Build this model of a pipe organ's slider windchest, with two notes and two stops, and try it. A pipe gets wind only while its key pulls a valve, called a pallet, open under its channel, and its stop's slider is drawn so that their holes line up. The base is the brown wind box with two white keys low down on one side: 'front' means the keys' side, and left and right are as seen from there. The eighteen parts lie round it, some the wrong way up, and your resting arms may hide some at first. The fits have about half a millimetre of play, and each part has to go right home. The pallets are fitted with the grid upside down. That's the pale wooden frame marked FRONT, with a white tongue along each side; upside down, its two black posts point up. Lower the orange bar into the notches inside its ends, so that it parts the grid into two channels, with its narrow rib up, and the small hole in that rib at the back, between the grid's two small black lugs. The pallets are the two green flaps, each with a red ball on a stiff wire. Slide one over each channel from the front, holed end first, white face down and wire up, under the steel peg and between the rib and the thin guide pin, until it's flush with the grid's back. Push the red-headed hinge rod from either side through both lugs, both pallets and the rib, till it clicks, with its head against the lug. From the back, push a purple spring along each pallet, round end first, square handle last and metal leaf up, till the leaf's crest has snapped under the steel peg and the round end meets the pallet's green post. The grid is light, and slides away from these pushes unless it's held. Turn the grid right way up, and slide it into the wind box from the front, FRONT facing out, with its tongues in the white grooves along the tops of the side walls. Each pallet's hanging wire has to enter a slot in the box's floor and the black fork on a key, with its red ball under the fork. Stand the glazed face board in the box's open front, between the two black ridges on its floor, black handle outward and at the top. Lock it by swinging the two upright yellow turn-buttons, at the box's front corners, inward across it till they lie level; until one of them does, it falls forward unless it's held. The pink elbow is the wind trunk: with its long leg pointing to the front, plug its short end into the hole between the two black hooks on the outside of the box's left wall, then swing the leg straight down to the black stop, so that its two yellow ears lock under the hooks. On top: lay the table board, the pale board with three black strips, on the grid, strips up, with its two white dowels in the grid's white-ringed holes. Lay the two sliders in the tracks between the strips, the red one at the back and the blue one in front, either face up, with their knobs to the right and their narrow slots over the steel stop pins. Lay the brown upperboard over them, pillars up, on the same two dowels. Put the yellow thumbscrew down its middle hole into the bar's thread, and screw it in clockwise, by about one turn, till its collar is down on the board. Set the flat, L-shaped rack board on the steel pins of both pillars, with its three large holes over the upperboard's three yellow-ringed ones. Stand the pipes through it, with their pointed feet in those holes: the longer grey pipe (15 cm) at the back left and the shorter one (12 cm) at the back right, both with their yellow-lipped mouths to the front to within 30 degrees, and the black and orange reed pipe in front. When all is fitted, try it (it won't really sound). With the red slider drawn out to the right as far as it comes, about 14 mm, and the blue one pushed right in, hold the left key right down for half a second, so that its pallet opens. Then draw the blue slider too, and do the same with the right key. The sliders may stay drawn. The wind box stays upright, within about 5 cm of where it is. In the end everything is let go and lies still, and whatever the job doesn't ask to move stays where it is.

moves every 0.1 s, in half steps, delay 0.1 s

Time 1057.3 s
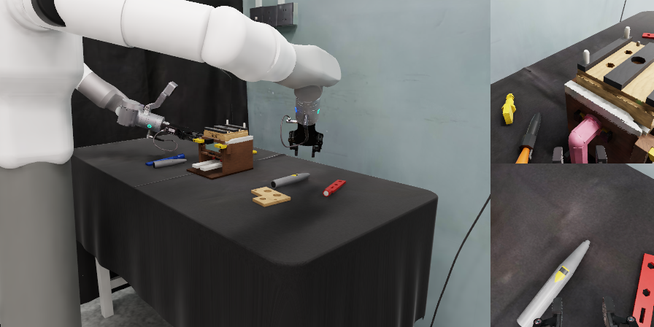C515 R544568515514579560596504473038e490496414 L464571586594533497497501400032e341497585

R570534461488534497500
R550536481490528499500
R530536497494518501500
R517532506496512500500
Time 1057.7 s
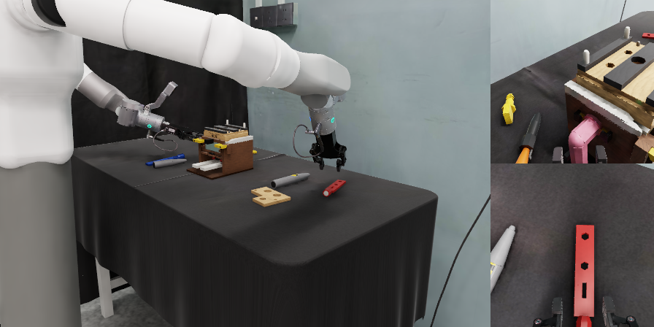C515 R556575509526583549589500454038e490498417 L464571586594533497497501400032e341497585

R507518507498506500500
R499504506
hold
hold
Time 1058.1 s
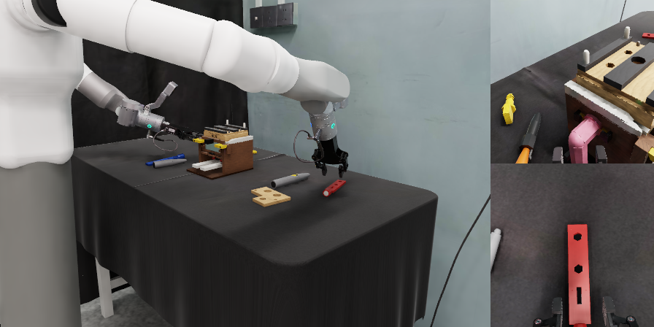C515 R557577509527584547587499451038e490500421 L464571586594533497497501400032e341497585

R503512508
R506526516
R504536516
R503532514
R503524510
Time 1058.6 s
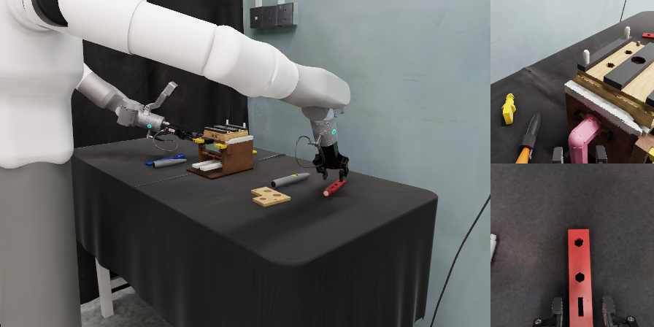C515 R558583512528584548587499451038e490502425 L464571586594533497497501400032e341497585

R501520508
R501518506
R503516506
R503514506
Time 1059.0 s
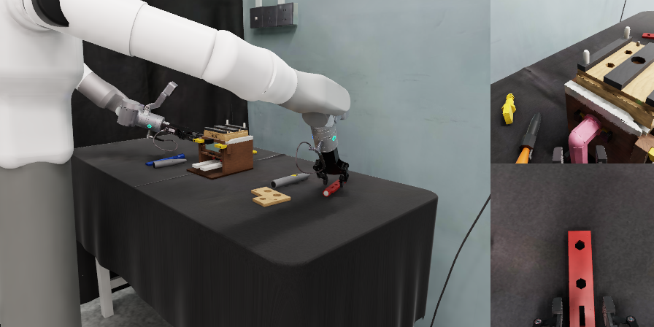C515 R559586513527584548587499451038e489504428 L464571586594533497497501400032e341497585

R501514506
R500510504
R500508504
R500506502
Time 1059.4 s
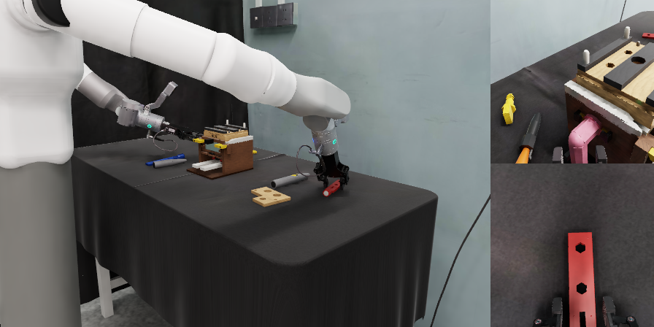C515 R559588514528584547587499451038e489505431 L464571586594533497497501400032e341497585

R498504502500500498462
R498504502500500498462
R498502502500500500475
R500500500500500500477
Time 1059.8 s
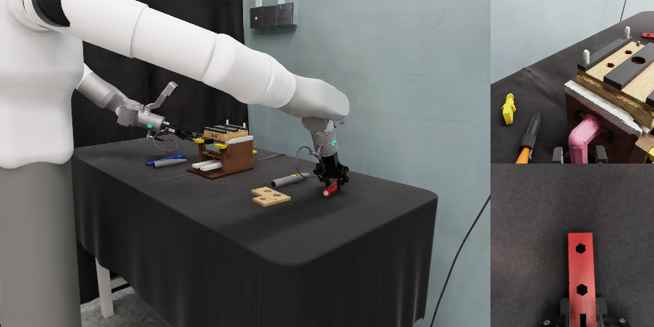C515 R559588515528583547587498451024e489505430 L464571586594533497497501400032e341497585

R500500500500500500477
R500500500500500500477
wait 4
R500480500 L502490496504504498500
R500458502502500498490 L503482490508506497500
R493438509508488481490 L504464483517514494500
R479436510513476467490 L506450477525522491500
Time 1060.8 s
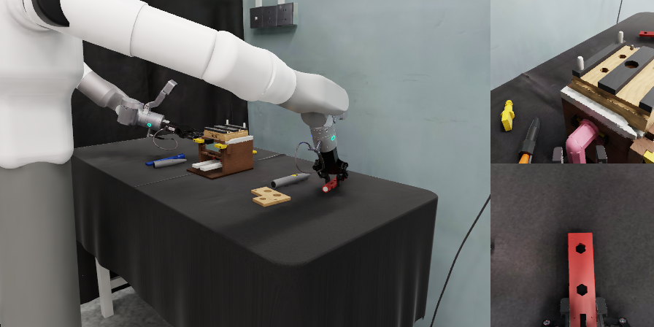C515 R559582516531581550588494454024e489503425 L464567584595531494491508401032e341495586

R453452509514470460490 L507434475533528487500
R437466511514468456490 L507428473539532484500
R423480514513466454490 L507426473541534484500
R419484514513466454490 L507428473543536484500
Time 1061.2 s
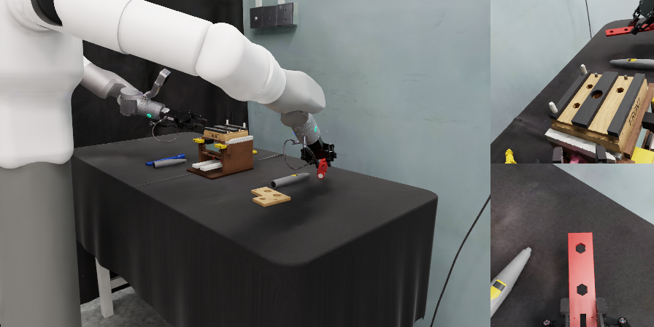C515 R548572519542562566591468472024e488502410 L466554578595525480471536411032e339491586

R415488515514466456490 L509430471546538481500
R413488515514466456490 L509434471548540481500
R413490515513466454490 L507440471549540483500
R413492517514466456490 L511442471548540481500e510490503
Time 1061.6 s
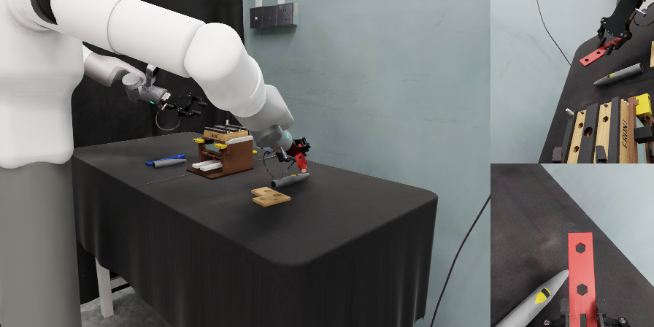C515 R534568523542542581581443487024e486503403 L466543572590524463457564436032e340487587

R415492517514466456490 L511450469548540481500e516494502
R415490517513468454490 L511456469548540481500
R415488519513468454490e492524501 L509462469548540481500
R414486521514466456490e493524507 L511464469548540481500
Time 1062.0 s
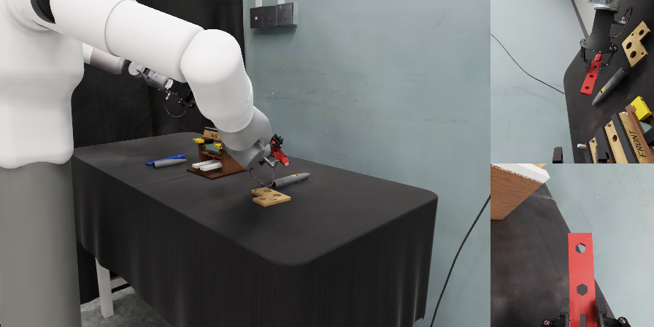C515 R516565526531520593559419498024e484505402 L467534565579530446453586478032e343484588

R423486518514468458490 L509470469546540481500
R425486518514470458490 L511470467546540481500
R429486517512470459490 L509478467548540481500
R429486517512470461490 L508480465548542481500
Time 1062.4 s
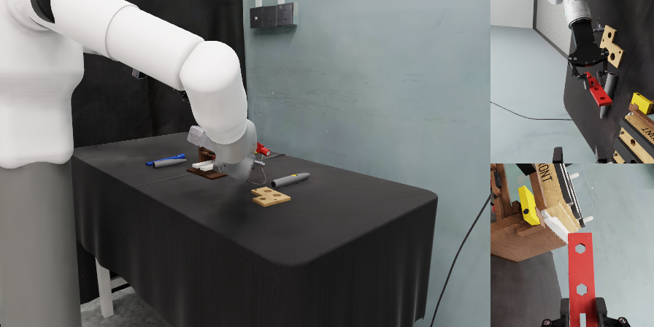C515 R498561531508502600526404499024e484509405 L468529558564543437468590529032e350481588

R436482519514472460490 L509488467546542481500
R434480519514472458490 L510492465546542481500
R432478519514470456490 L510498465546540481500
R428476520515466454490 L510502463546542481500
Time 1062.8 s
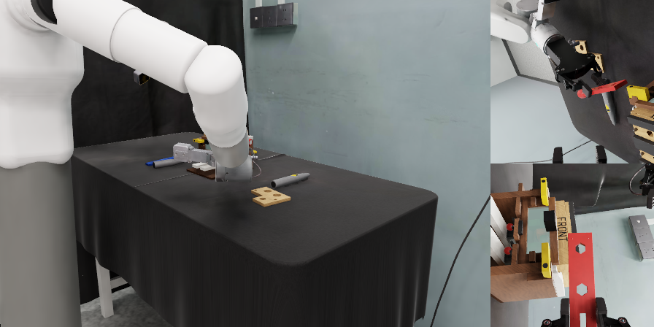C515 R483558534486493599496400492024e485510410 L469529552552559438493575565032e358479588

R428474522515466454490 L510510459547542483500
R430474521516468456490 L512516457547540483500
R438474519514474462490 L514522460537534484500
R445478516511478469490 L512526465529528489500e535472490
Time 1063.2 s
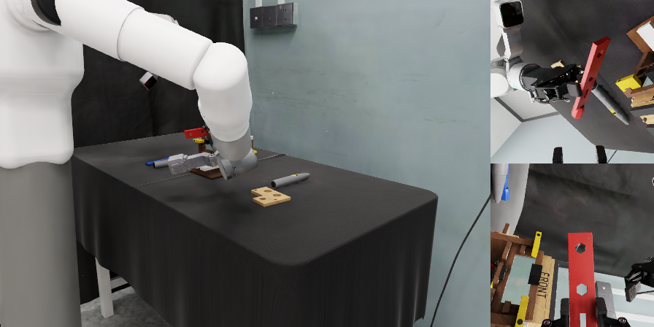C515 R468553537461491592469407478024e487509416 L472533545544572446522550584032e365476587

R457482512508484479490 L509526473521520494500e529472493
R469484511505490487490e501500506 L508520481516514496500
R483492506501494494490e498504500 L505512489506506497500
R494494503 L501504494
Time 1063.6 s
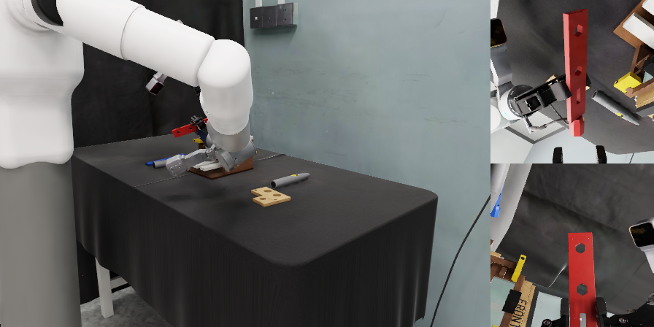C515 R462551539453493588461412472024e487508418 L474537542541576450532539586032e369474586

hold
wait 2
L505514491
L511526485500502502500
L512532479
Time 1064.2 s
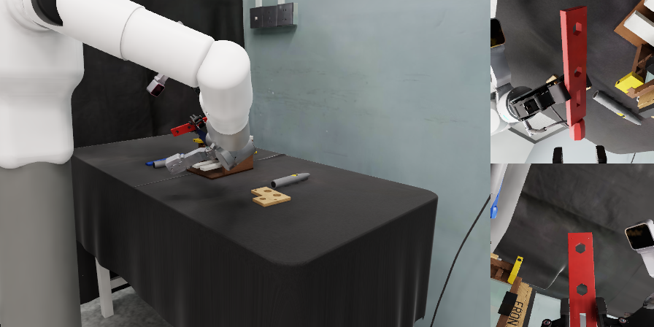C515 R462551539452493588461412472024e487508418 L474539540541576450533539586032e370475585

L512530481
L511526485
L509520487
L507516489e516496494
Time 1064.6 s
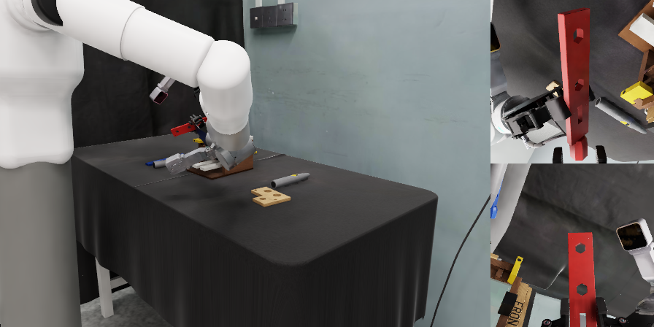C515 R461551539452493588461412472024e487508418 L476544537540576450533539586032e374476584

L507514489e514494495
L506508495
L506506495
L505510493
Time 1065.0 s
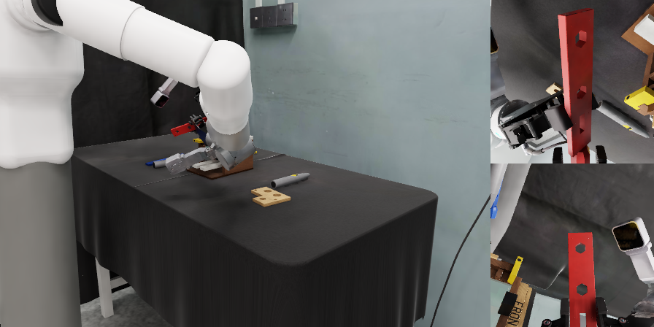C515 R461551539452493588461412472024e487508418 L478546536540576449533539586032e376476583

L505514491
L503508494502500502468
L502504498502500502468
L502500498500500500479
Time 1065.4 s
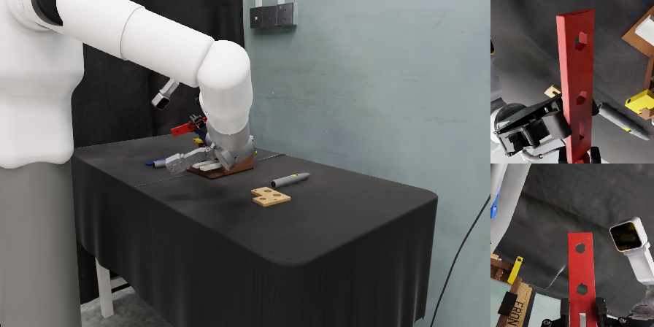C515 R462551539452493588461412472024e487508418 L478548535540577450533539586018e377477583

L502500500500500500483
L502498500500500500483
L502498500500500500483
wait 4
R500500500502500500514 L500500500
R500500500502500500512 L500502500
R500500500500500500510
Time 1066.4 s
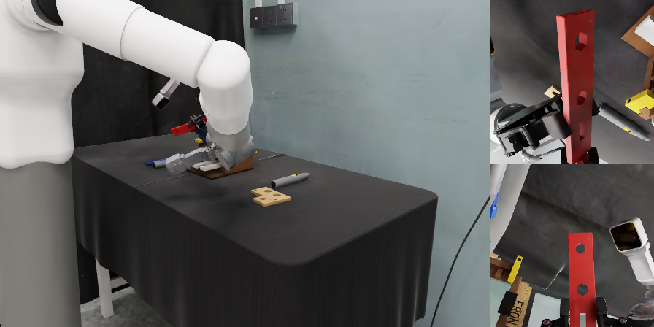C515 R462551539452493588461412472033e487508418 L478548535540577450533539586018e377477583

hold
hold
hold
R511500485
R519502468
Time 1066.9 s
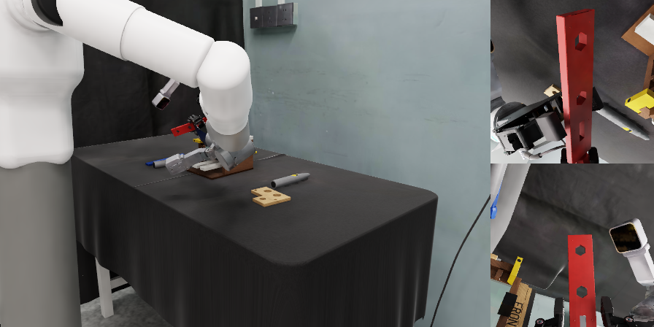C515 R462551539452492588461412472035e487508417 L478548535540577450533539586018e377477583

R530506445
R537508432498500502500
R546512435489502525500 L507496505506502499490
R549512445481504548500 L515492511512504499490
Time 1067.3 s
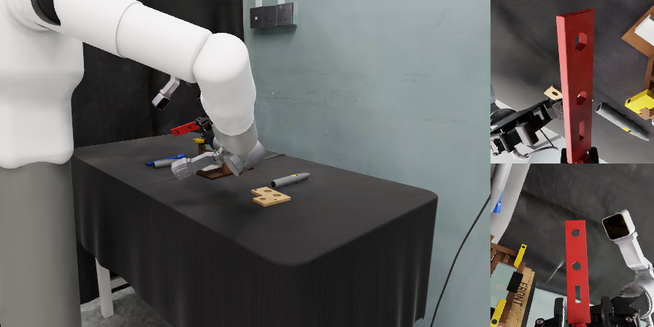C515 R468551528453492588465410473035e487506411 L478548535540577451533538586018e377476582

R547514465476506559500 L528484517524510496490
R544514479474506563500 L535480525533514493490
R541514490475506565500 L543478528543518490490
R541516492474506563500 L548480533549520489490
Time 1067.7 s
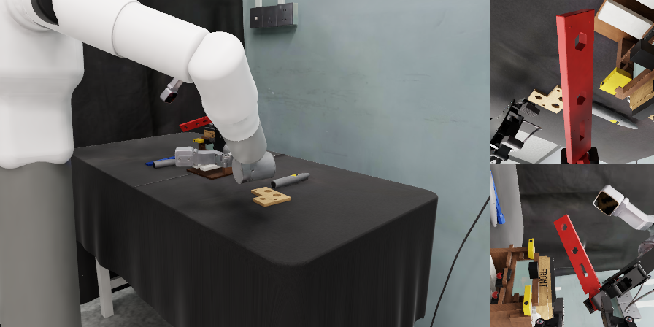C515 R479553522462487592513401492035e486506408 L485546540540585466543515589018e384471579

R538514494476506563500 L550486533549520489490
R538512496476506563500e495508494 L550490535549520489490
R536514494474504563500e497502494 L550500533551520491490
R539512492477506565500 L552506533551520491490
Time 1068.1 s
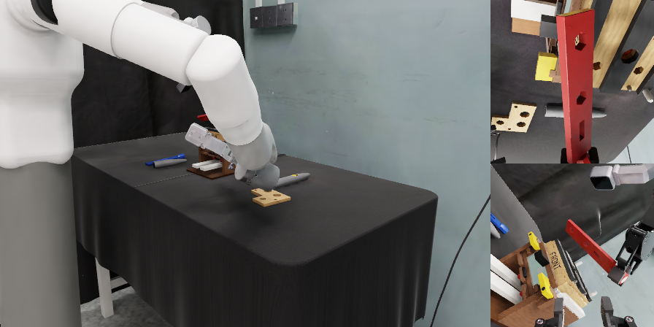C515 R487555521471488595558419507035e486506408 L495544548543590493555480581018e392464572

R541512490476506563500 L547520531547520491490
R539512488474504563500 L543530530543518492490
R539510488474504563500 L528540521534514495490
R539510486475504565500 L517544510524510496490
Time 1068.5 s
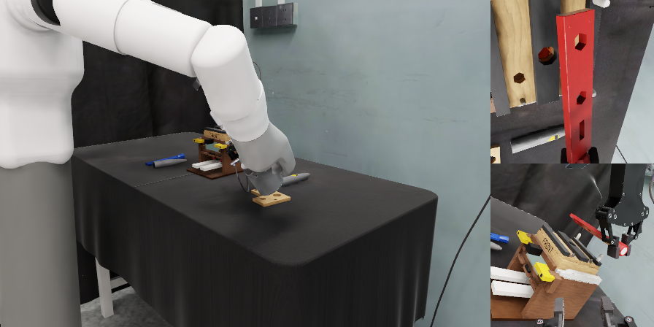C515 R495557519480494598588454515035e488502408 L504550554549586514562454563018e400463566

R537508486476504563500 L509538507514506497490
R535506486478502561500e495496474 L504534502508504499490
R529504487485502546500e491506469 L502518502
R527496487493504529500 L500506500
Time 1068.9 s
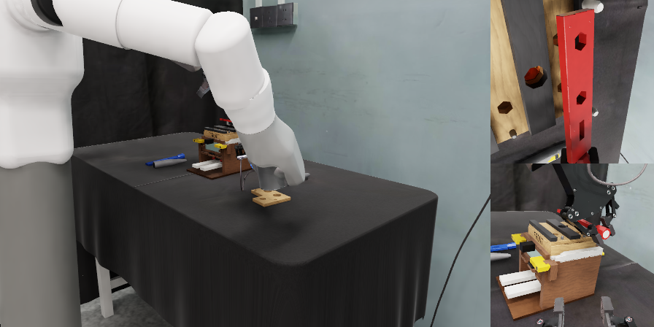C515 R502559517483501599598492517035e488499407 L505556555551584519564449557018e402466564

R511502493495502513500
R506500497 Le498510504
Le498510504
hold
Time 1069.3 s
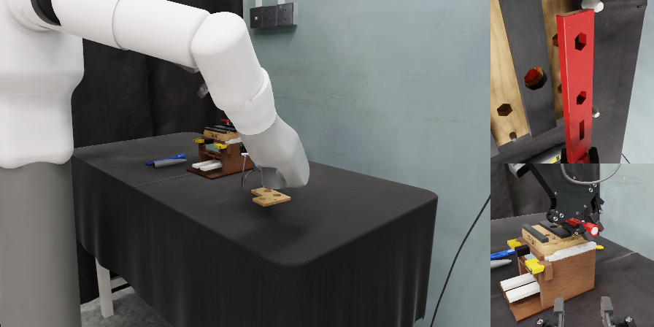C515 R503559516484502599599498516035e488499406 L505556555551584519564448557018e402467564

hold
hold
hold
hold
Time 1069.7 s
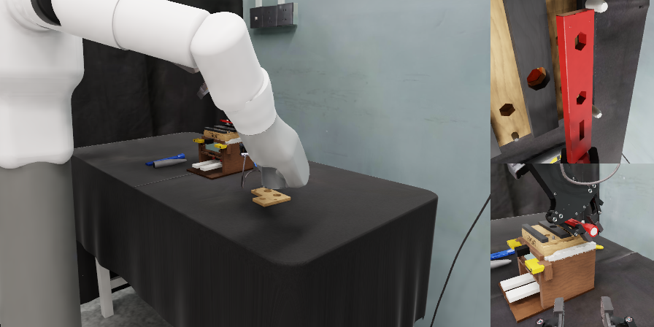C515 R503559516484502599599498516035e488499406 L505556555551584519564448557018e402468564

hold
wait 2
L500506500
L500510498
L500512500498500502490
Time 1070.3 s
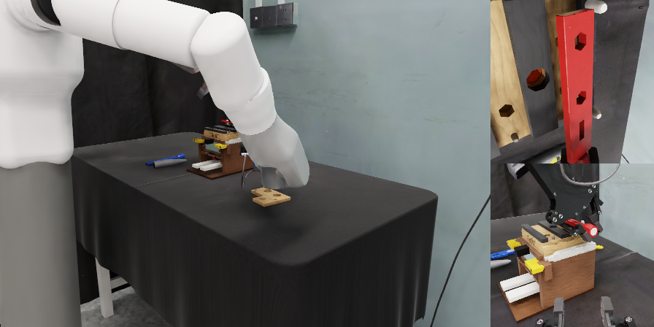C515 R503559516484502599599498516035e488499405 L505557555551584519564448557018e402468564

L500510500
L500508500
L500508498
L502508498e498516504
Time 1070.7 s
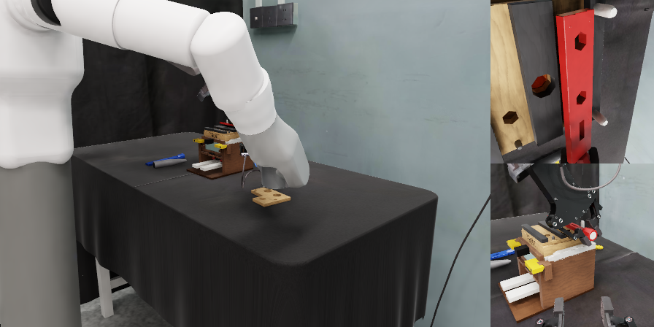C515 R503559516484502599599498516035e488499405 L505558555550585518564450558018e402470564

L502506498e498518504
L502506500
L504502504
L502504502503500494490
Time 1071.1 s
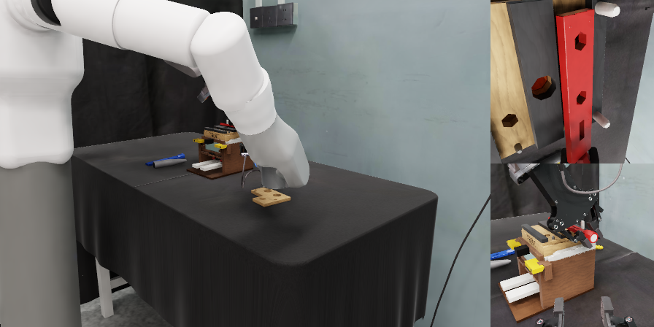C515 R503559516484502599599498516035e488499405 L505559555550584518564449558018e402472565

L502504500511500487490
L498506498513500487490
L498506496513500487490
L498504498511500489490
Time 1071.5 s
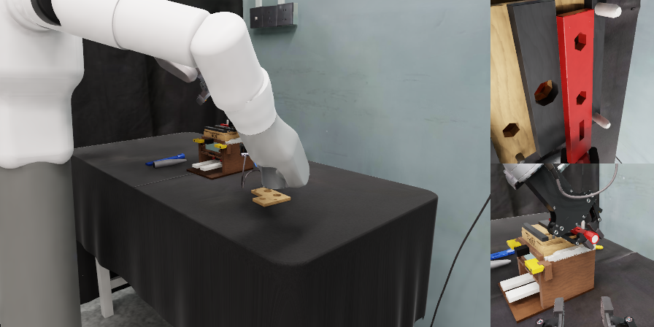C515 R503559516484502599599498516035e488499405 L506559556557578525559440554018e401474566

L498504498509502491490
L500504498509502489490
L500504498509500489490
L498506496504500496490
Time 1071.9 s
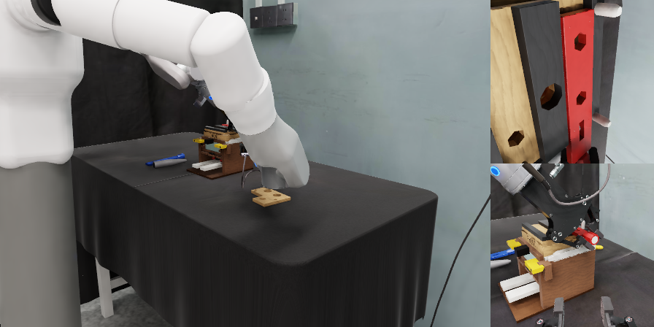C515 R503559516484502599599498516035e488499405 L506560556564571530554431549018e400477567

L498504498
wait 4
L504500496
L505498493
L509498491502500498490
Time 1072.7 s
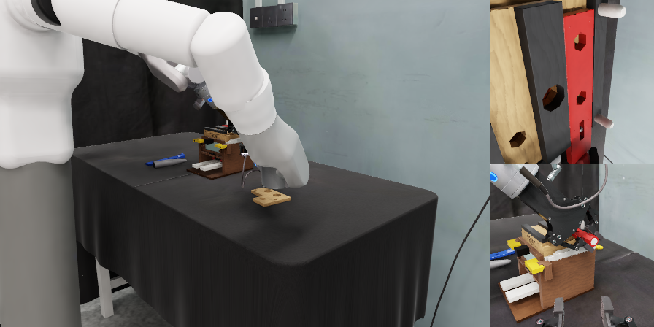C515 R503559516484502599599498516035e488499405 L506560555564570531553430548018e400479567

L509498491
L505500493
L504500498
hold
